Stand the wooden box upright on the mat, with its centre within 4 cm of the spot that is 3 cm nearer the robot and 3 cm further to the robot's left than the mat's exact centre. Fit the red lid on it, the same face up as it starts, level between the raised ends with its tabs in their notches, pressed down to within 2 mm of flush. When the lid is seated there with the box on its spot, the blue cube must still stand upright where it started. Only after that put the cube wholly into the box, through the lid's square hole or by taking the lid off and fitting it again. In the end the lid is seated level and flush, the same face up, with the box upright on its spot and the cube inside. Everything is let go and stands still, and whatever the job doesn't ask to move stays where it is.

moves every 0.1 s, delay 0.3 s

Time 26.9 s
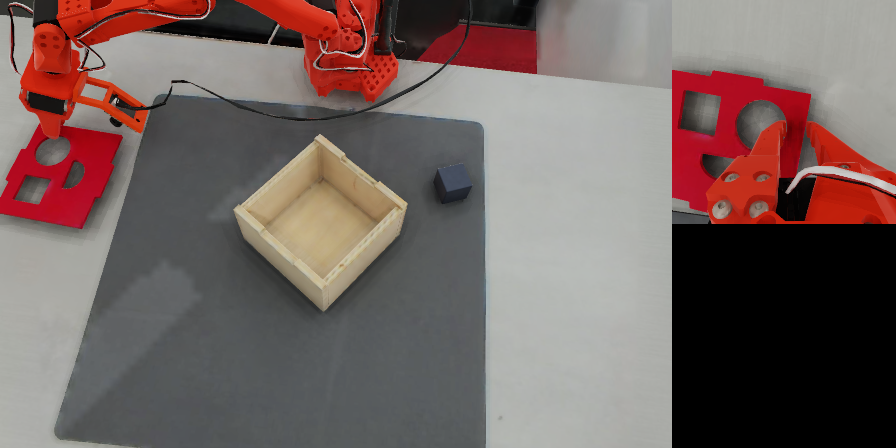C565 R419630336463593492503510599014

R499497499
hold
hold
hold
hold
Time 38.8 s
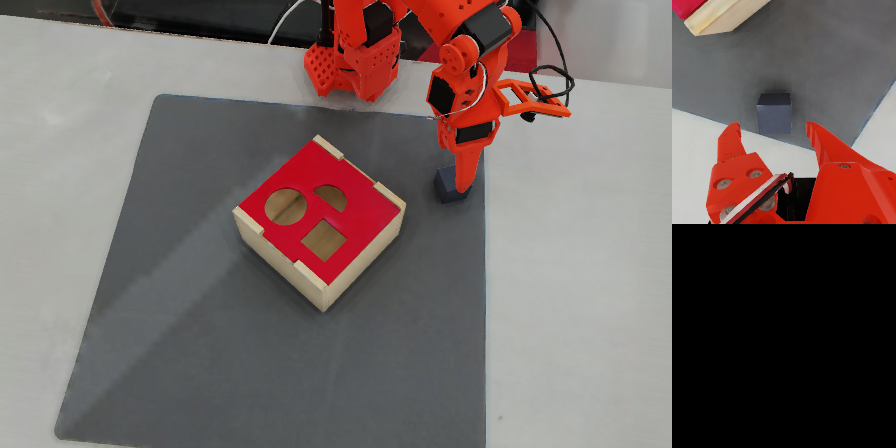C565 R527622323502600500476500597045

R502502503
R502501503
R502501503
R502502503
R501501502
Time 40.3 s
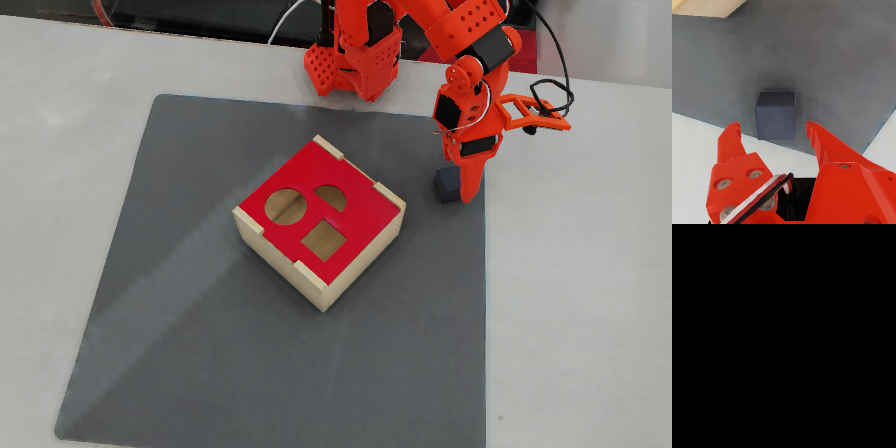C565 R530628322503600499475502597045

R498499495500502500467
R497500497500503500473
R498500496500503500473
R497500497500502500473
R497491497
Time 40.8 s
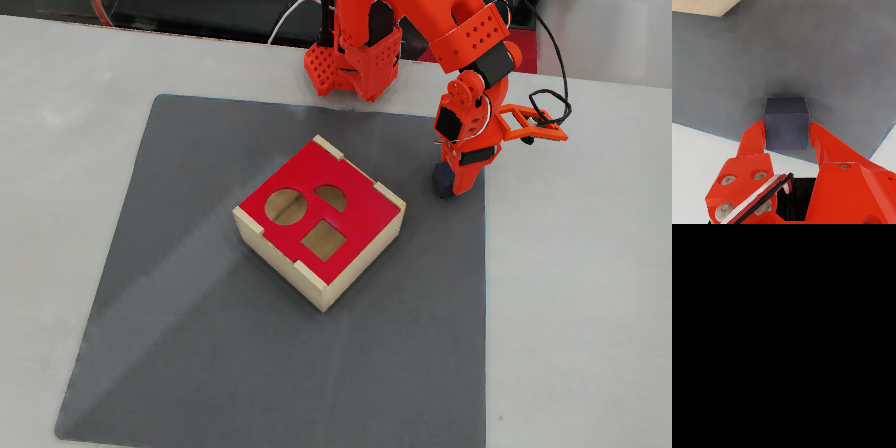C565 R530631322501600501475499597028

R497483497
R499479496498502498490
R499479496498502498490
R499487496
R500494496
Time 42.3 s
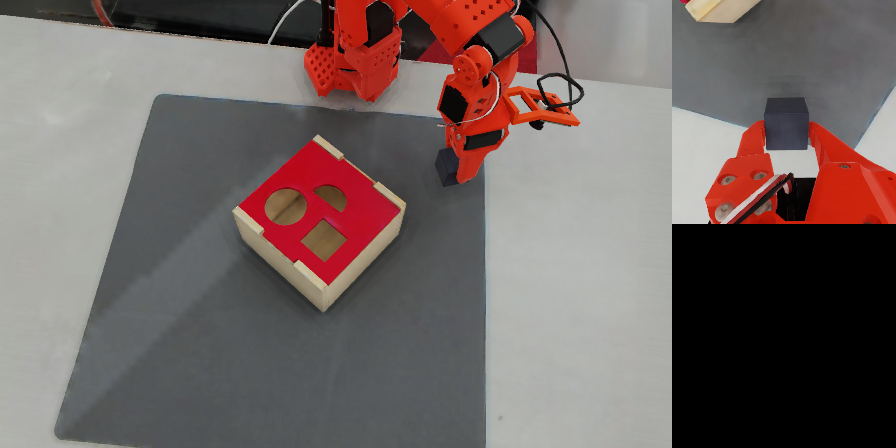C565 R529623322501600501477499597028

R483477481497487499490
R480473478496486498490
R479474480496486499490
R476480479496487500490
R473487479496487501490
R482496488499493501490
R481500489499493502490
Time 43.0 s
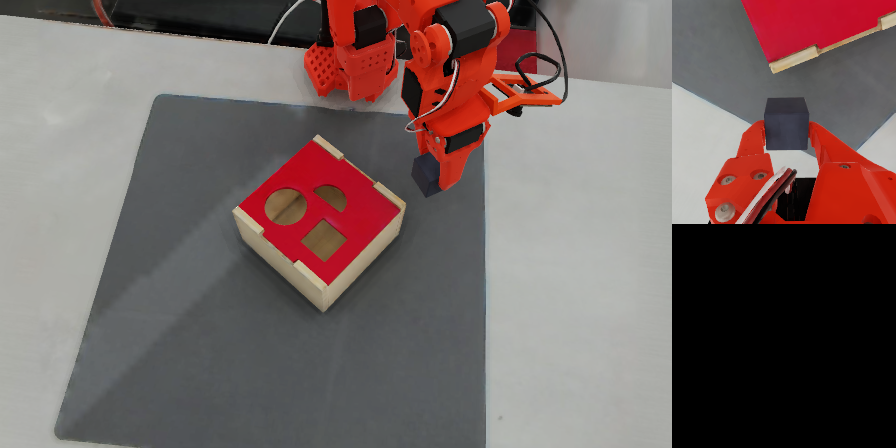C565 R520611312503600496455505589028

R475502486499488502490
R478502487499492502490
R481504490499493502490
R482504491499493502490
R483503492499494502490
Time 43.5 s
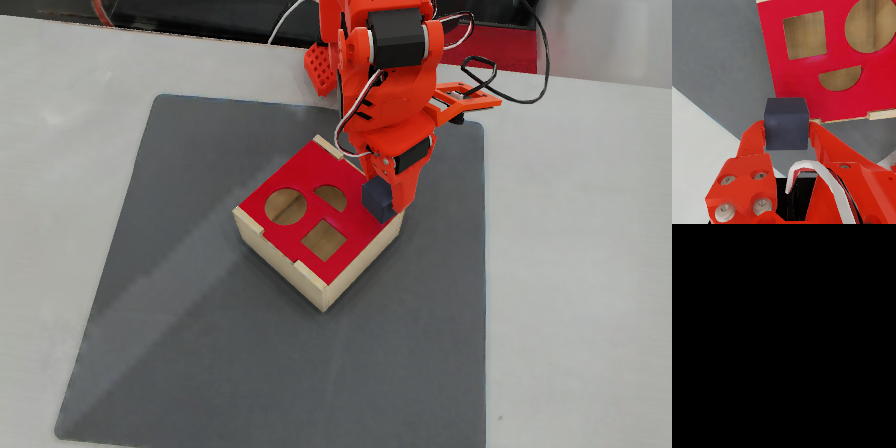C565 R508608304502600491439508579028

R488503494500494501490
R491503495500496501490
R492504496499497501490
R493504496499497501490
R494505497501497501490
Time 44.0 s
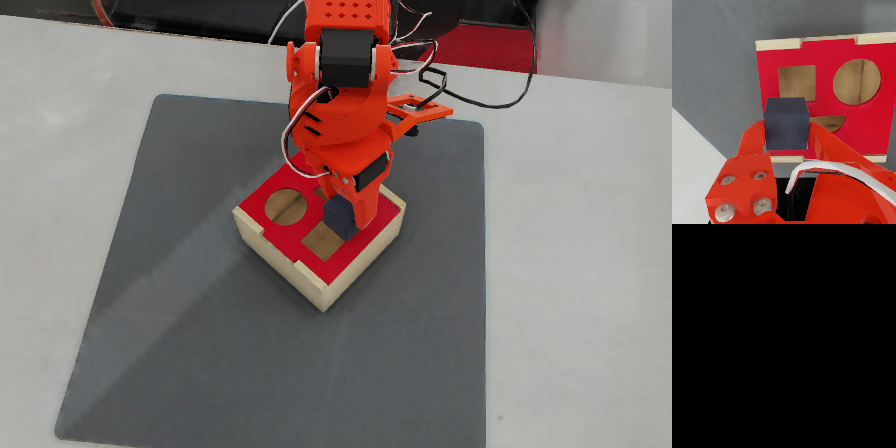C565 R501609301501599490430508571028

R494506497501496501490
R494505497500496501490
R495504498
R498503499
R499503499
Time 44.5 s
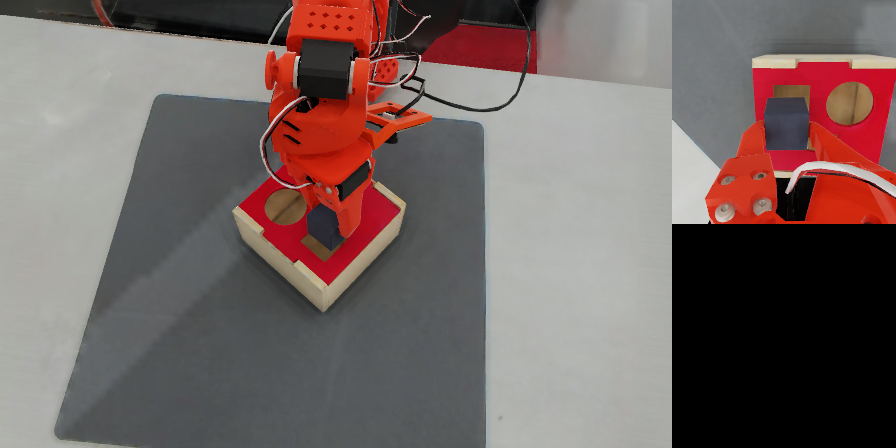C565 R497610299500599488426508567028

R500503499
R500503499
R500502500
R500502500
hold
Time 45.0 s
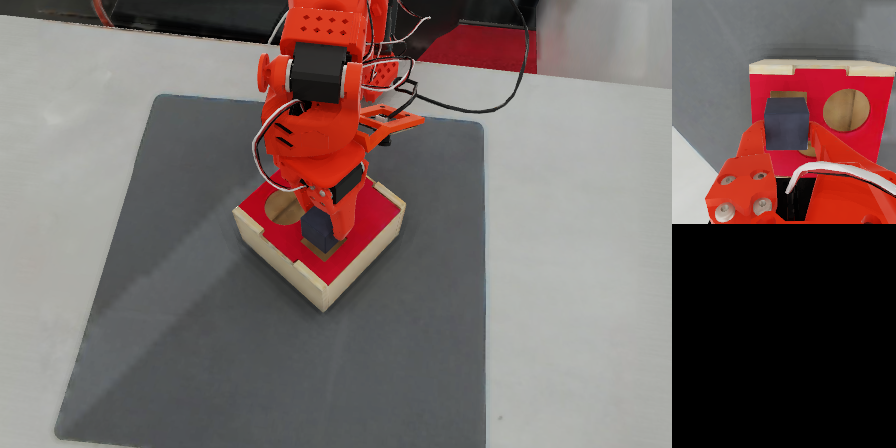C565 R496610299500599488426508567028

hold
hold
hold
R500503500
R499504499
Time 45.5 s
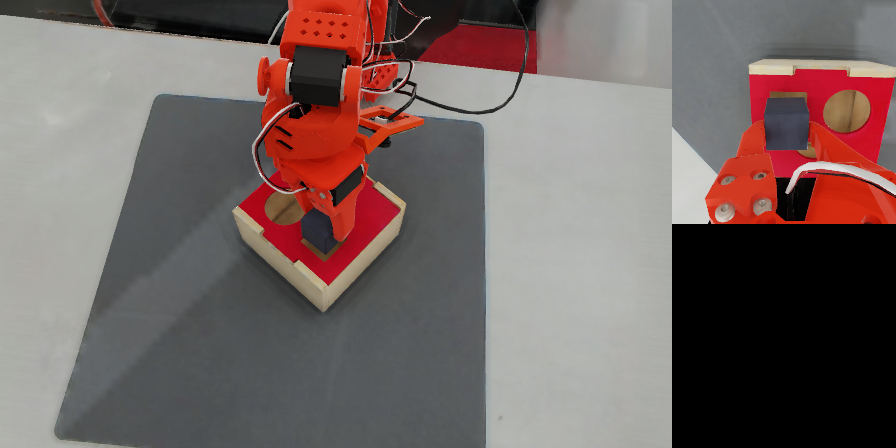C565 R496611299500599489426507566028

R499505501
R500505502
R501504503
R500503503
R500503503
R501502503
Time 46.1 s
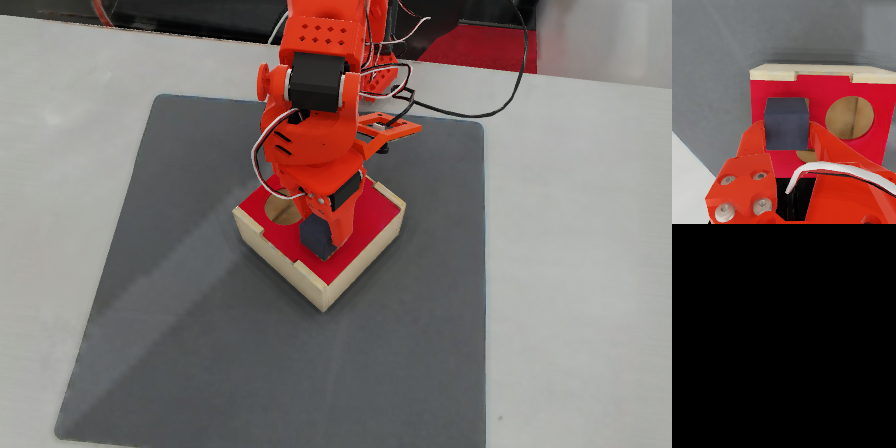C565 R496612298499599487426508566028

R500503501
R500505500
R500504501
R500502501
hold
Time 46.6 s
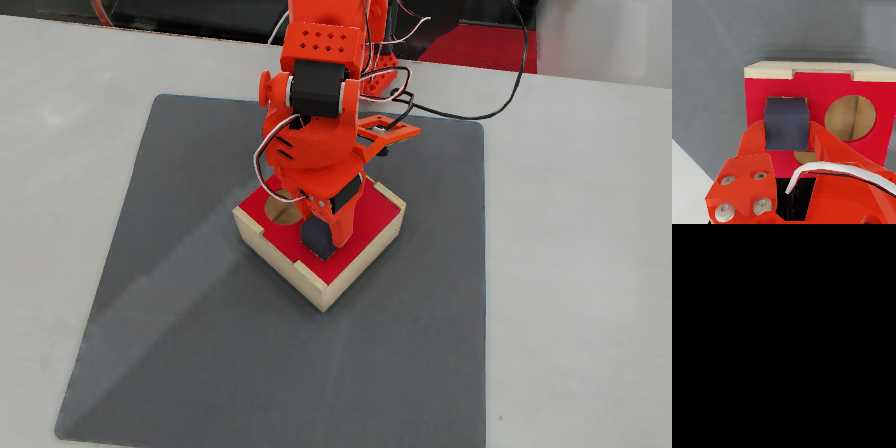C565 R496614299500599488426508566028

hold
hold
R500500501500500500514
R500500501500500500509
R500500501500500500506
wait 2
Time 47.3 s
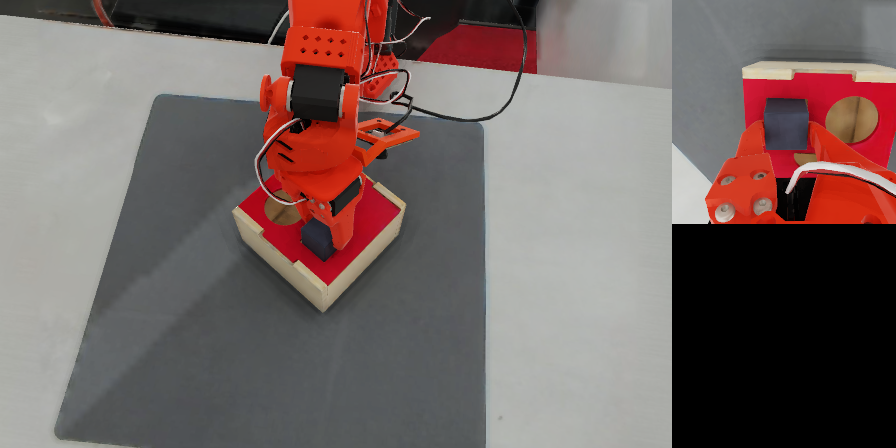C565 R496615299500599488426508566032

hold
R499499501
R498499502500502500500
R499489504498503500500
R501480506497504500500
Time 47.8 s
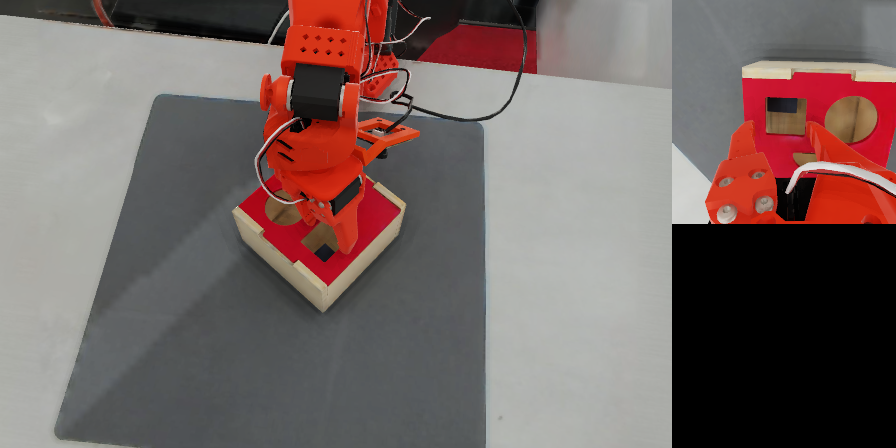C565 R496615299500599488426508566036

R504479512493506500500
R506482517490508500500
R506485522489509499500
R505485522487510499500
R506485523487509498500
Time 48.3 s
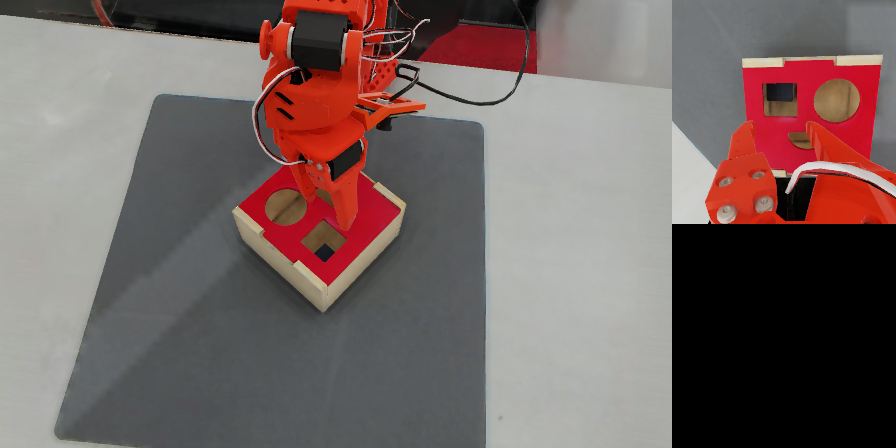C565 R496608303498598480430513570036

R506486524488509497500
R505492514493505498500
R503498504
R503501500
R503501501
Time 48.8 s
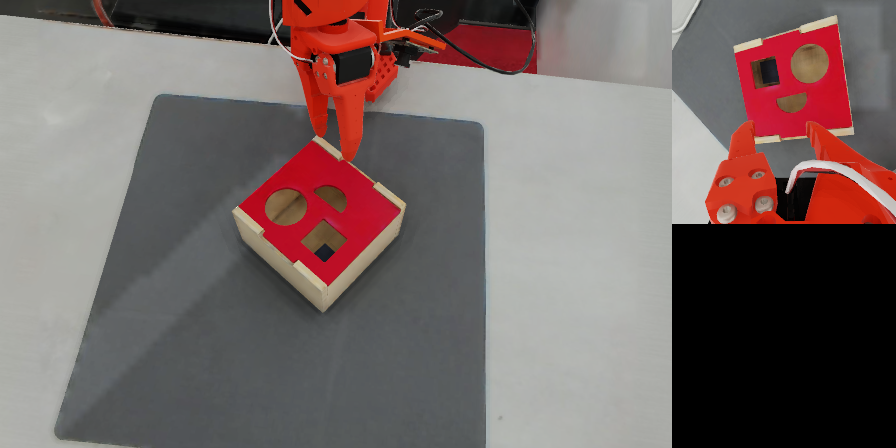C565 R497600314495591459444531576036

R503501501
R503501500
hold
hold
hold
hold
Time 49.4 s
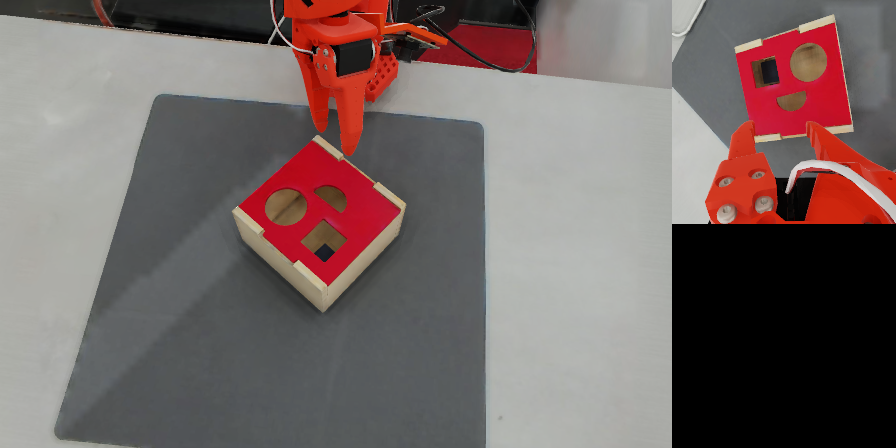C565 R497600314495591458445533577036

hold
hold
hold
hold
hold
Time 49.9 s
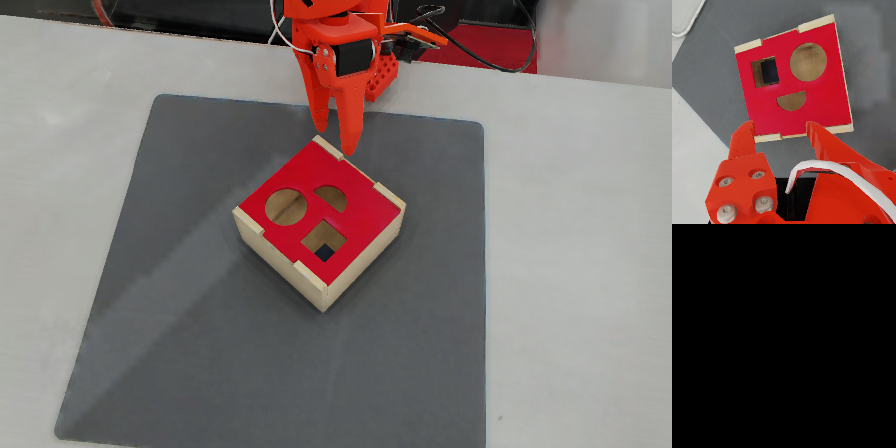C565 R497600314495591458445533577036

hold
hold
hold
hold
hold
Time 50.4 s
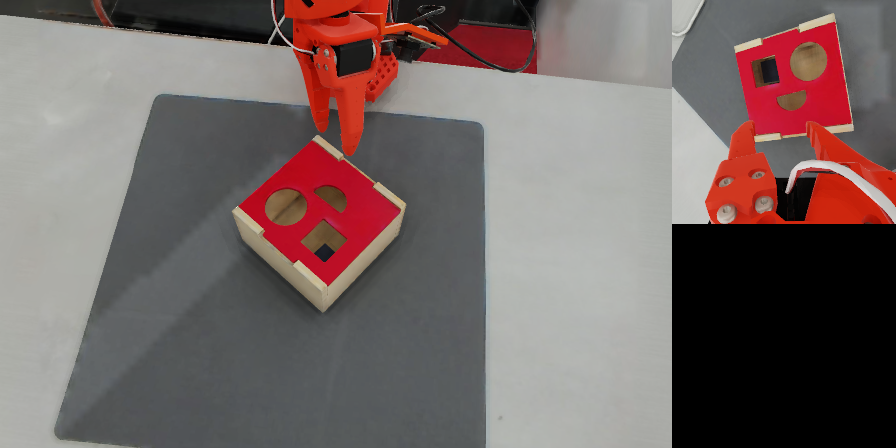C565 R498600314495591458445533577036

done
